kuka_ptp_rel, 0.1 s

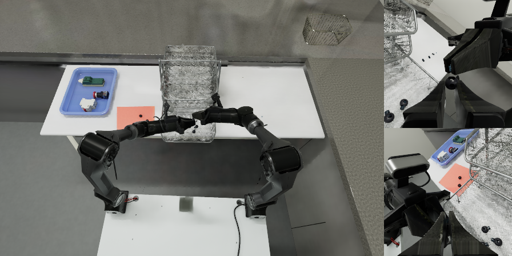R joints 15 93 -56 85 54 -81, 325 -30 206, 24 89 -39, 74 -43 -51, 2. L joints -24 101 -45 62 -56 -71, 306 -18 178, 29 -94 -20, -75 -35 56, 14. Camera -161 -27 978, 48 1 -88, 3 -100 0

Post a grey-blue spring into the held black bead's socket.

R: PTP_REL {A1 0.19, A2 0.03, A3 0.59, A4 0.58, A5 -0.23, A6 -0.77}
R: GRIP(0.0)
L: GRIP(0.0)
